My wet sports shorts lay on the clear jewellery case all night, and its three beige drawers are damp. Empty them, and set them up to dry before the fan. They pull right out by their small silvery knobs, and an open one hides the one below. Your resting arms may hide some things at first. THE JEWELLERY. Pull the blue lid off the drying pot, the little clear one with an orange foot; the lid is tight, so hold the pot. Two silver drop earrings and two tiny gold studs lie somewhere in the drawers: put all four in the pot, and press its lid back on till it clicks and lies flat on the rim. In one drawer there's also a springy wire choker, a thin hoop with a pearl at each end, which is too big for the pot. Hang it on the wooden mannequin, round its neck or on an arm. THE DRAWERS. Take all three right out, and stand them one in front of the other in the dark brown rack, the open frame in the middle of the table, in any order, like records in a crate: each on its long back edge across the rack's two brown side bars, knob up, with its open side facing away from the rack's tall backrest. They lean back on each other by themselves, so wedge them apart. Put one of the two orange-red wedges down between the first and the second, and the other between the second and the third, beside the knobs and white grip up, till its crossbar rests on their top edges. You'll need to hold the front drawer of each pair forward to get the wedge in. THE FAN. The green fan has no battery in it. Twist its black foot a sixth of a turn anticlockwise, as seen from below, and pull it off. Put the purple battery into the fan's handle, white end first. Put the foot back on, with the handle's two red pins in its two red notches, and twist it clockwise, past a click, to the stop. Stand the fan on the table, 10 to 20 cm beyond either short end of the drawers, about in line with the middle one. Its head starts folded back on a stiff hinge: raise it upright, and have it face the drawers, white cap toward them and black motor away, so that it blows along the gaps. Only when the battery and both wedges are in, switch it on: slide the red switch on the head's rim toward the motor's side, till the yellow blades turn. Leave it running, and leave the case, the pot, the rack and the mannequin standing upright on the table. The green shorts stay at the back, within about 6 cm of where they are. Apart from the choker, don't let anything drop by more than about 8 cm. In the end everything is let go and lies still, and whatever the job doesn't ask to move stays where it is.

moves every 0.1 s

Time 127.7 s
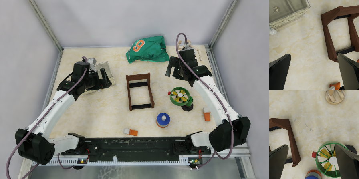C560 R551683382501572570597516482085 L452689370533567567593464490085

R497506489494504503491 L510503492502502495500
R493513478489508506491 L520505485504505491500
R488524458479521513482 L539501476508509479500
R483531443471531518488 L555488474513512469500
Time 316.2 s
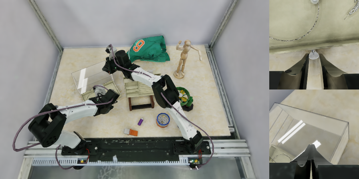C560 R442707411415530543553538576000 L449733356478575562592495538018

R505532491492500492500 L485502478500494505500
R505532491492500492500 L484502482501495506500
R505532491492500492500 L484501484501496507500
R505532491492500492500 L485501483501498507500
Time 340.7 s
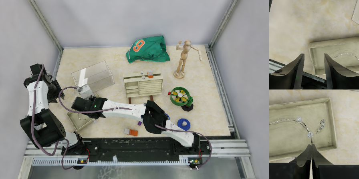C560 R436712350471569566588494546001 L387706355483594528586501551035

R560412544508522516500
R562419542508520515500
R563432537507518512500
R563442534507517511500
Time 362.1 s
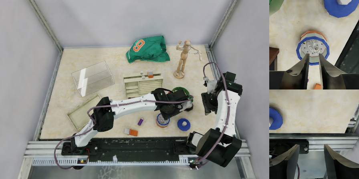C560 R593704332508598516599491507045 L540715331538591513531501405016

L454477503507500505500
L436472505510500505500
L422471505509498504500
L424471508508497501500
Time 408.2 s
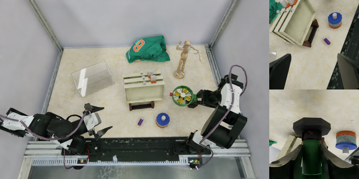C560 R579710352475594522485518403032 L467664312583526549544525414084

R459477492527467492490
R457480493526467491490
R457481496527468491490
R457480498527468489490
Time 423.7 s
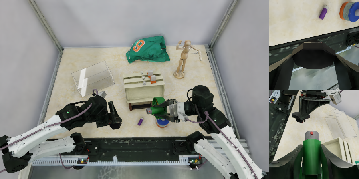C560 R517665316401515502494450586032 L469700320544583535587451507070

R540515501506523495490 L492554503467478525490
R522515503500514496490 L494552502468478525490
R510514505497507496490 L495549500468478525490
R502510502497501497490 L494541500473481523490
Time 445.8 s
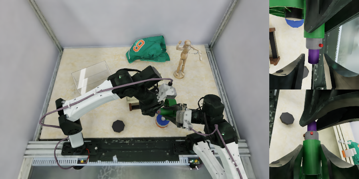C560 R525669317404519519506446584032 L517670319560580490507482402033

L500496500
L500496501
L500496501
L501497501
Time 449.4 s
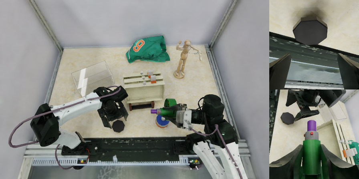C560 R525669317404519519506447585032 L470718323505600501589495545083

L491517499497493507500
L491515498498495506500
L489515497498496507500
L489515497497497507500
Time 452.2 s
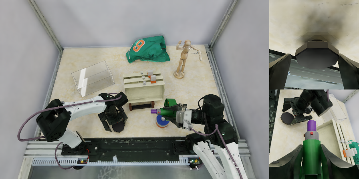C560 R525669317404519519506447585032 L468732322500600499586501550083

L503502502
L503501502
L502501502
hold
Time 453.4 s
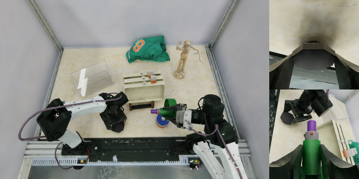C560 R525669317404519519506447585032 L468733323501600499586500550070

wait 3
L500490500
L500480499
L499469499
L499459498500501501490
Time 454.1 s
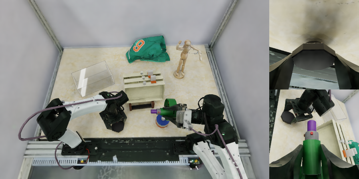C560 R525669317404519519506447585032 L468730323499600498586502551070

L501456498503506497490
L503454497505511494490
L510455497511524486490
L518455497516534479490
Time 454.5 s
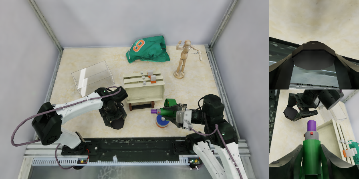C560 R525669317404519519506447585032 L469719324505600503591494541070

L525454496520539474490
L530453497522539471490
L535454497523537470490
L536456496523536470490
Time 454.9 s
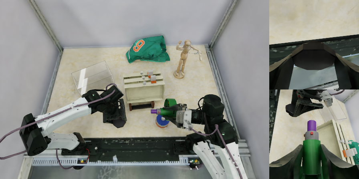C560 R525669317404519519506447585032 L475707324530594516595469506070

L538455496524535469490
L540451496525535467490
L543446496527535465490
L545442495528535463490
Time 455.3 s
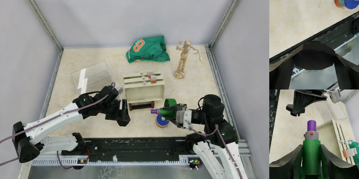C560 R525669317404519519506447585032 L482698323556580521582450472070

L546438493530535462490
L545434492530534461490
L545430490532534460490
L544425489533534459490
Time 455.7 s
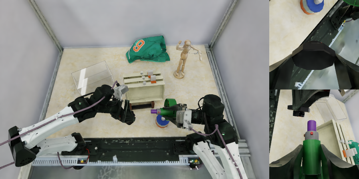C560 R525669317404519519506447585032 L491688322580558517555441441070

L541425489533531460490
L538424489533529460490
L532432491529523465490
L527440492525519470490
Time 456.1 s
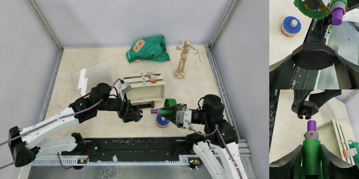C560 R525669317404519519506447585032 L500676321594533509526446420070

L519452493519513477490
L513462493514510483490
L508468492510508486490
L506471492509507488490
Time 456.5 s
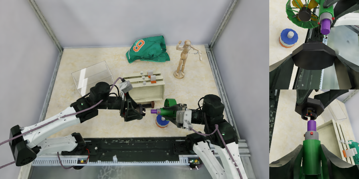C560 R525669317404519519506447585032 L503672322597525506518451415070

L505473492508506489490
L505474492508506489490
L505475493507505490490
L503478495506504491490
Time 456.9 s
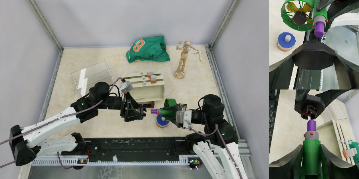C560 R525669317404519519506447585032 L504669320598520502512453413070

L502482497504502493490
L500487499503500495490
L500492501502500497490
L500498501
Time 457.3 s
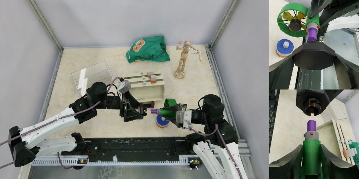C560 R525669317404519519506447585032 L504665319599514501507456411070

L500502502
L500503502
L500503502
L500503502
L500503502
L500503502
L500503501
L500503501
L500503500
L500503501
L500503500
L500502500
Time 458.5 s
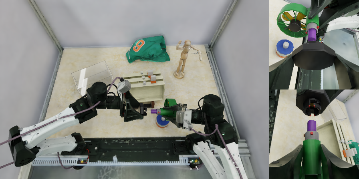C560 R525669317404519519506447585032 L504665319599514501507456411070

hold
hold
hold
hold
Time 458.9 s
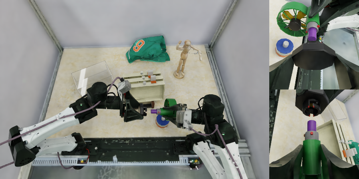C560 R525669317404519519506447584032 L504666319599515501508455411070

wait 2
L504500502499499500490
L509502502498499501490
L512501504498498501490
L514497504499497499490
L514491503500498497490
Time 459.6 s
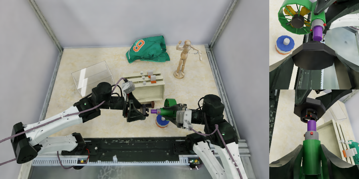C560 R525669317404519519506447584032 L507670320598520502511453412070

L515487502501498496490
L516484502502499495490
L516483502503499494490
L515483502503499494490
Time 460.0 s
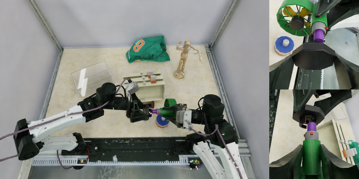C560 R525669317404519519506447584032 L510671320598521502512453413070

L514483503503499494490
L513483502502499494490
L513483501502500494490
L513483500502500494490
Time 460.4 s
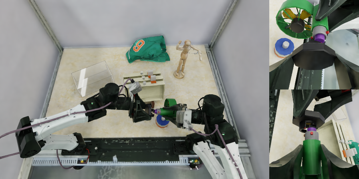C560 R525669317404519519506447584032 L513672320598521502512453413070

L512483500502501494490
L509483500502500494490
L507482501502500494490
L505482500502500494490
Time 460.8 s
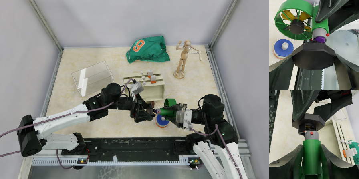C560 R525669317404519519506447584032 L514672320598521502512453413070

L505482500502500494490
L505482500502500494490
L505483500502500494490
L503488500501500496490
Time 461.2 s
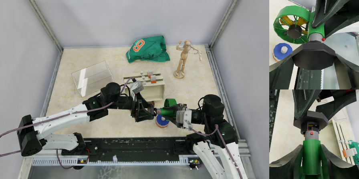C560 R525669317404519519506447584032 L515669320598518502510453412070

L502494501
L501494500
L501494501
L501494501
L501495501
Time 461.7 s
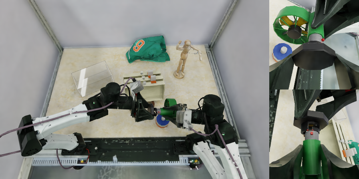C560 R525669317404519519507447584032 L515668320598517502510453412070

L501495500
hold
L499504499
L499504499
L499506499
L499507498
L499507498
L499507499
L499507499
L499507499
L499507499
L499506499
L499506499
L499506499
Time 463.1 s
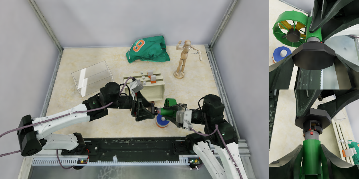C560 R525669317404519520507446584032 L516667320599515502509454412070

L498506499
L498506500
L498505500
L498503500
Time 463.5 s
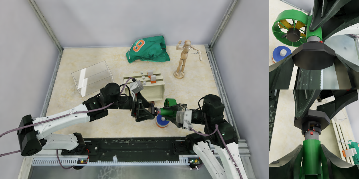C560 R525669317404519519506447584032 L516668320599515502509454412070

L498502500
L498502500
L498502500
L499502500
L499502500
L499502500
L499502500
L499502500
L499502500
L499502500
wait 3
L499500500
L499499500
hold
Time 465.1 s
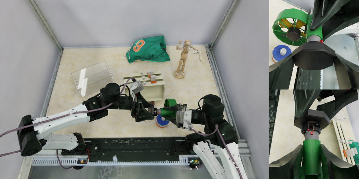C560 R525669317404519519506447585032 L515668320599516502509453412070

hold
L500498499
L501498499
L501498500
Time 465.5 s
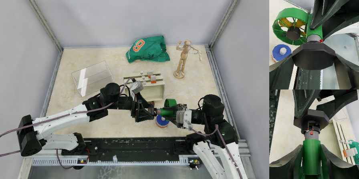C560 R525669317404519519506447585032 L515668320599517502509453412070

L501497500
L501495501
L502495501
L502494501
L502494501
L502494501
L502494501
L501494501
L502495500
L501495501
L501495500
L501495501
L501495500
L501495500
L501495500
L501495501
L501495501
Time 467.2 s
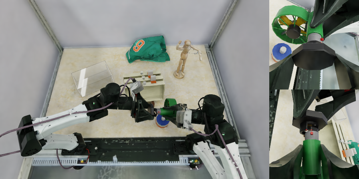C560 R525669317404519519507447584032 L515668320599517502510453412070

L501496501
hold
L499507499
L499507499
L499507499
L498508499
L498509499
L499510499
L499510499
L499510499
L499510499
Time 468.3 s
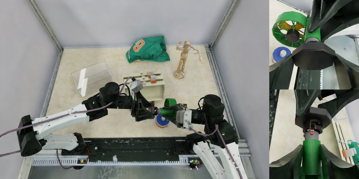C560 R525669317404519519507447584032 L516666320599515502508454412070

L499510499
L499510499
L498509500
L498508500
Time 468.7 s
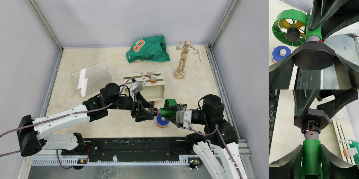C560 R525669317404519519507447585032 L515668320599515501508454412070

L499503500
hold
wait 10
L501501500
L503501501
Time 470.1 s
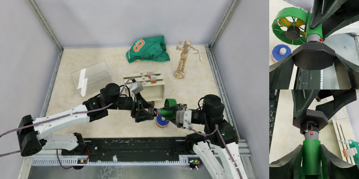C560 R525669317404519520507447584032 L515669319599517501509453412070

L505500501
L508496503502499498490
L511495505502498497490
L514495505502498497490
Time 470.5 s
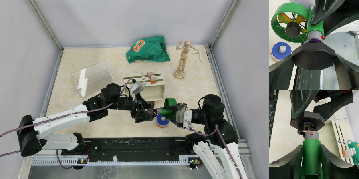C560 R525669317404519520507446584032 L515670320598518501510452413070

L515495504502499497490
L517494503502499497490
R498498497 L519493501502500496490
R497496496501496502490 L519492499502501496490
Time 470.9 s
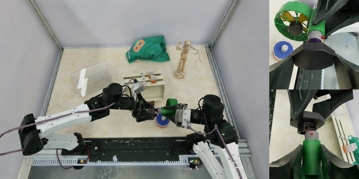C560 R526670319405522524509448585032 L516672321598521503512452413070

R496495495502495503490 L518490498503502495490
R495493493502494503490 L517488496503502494490
R494491492503493504490 L516487496503502494490
R493490492503492504490 L516486496503502494490
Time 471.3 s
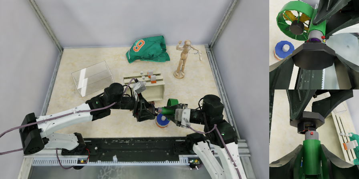C560 R526671319406523525511449585032 L517673322598522504514452413070

R493490491503492504490 L515486495503502494490
R493490491503492504490 L515486495503502493490
R493490491503492504490 L515486495503502493490
R493490491503492504490 L515486495503502493490
R493490491503492504490 L511485495503502493490
R493490491503492504490 L508485495503503493490
R493490491503492504490 L505484495503503493490
R493490491503492504490 L502484495503502493490
R493490491503492504490 L500484495503502493490
